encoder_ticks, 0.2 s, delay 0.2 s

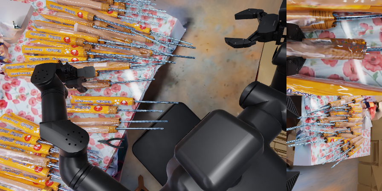R joints 26 -21 -76 -154 1 74 96, 265 -453 258, 75 29 -59, 37 -93 1, 108. L joints 87 165 50 -40 25 -16 -65, 577 165 15, 1 -1 -100, -79 61 -1, 29. Camera 218 63 897, 11 -11 -99, -68 -73 0
2340,1810,1181,294,2062,2895,3138,108,3032,3929,2615,1597,2333,1861,1307,29

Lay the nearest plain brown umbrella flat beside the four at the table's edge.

2340,1810,1181,294,2062,2895,3138,108,2966,3875,2605,1460,2334,1918,1316,12
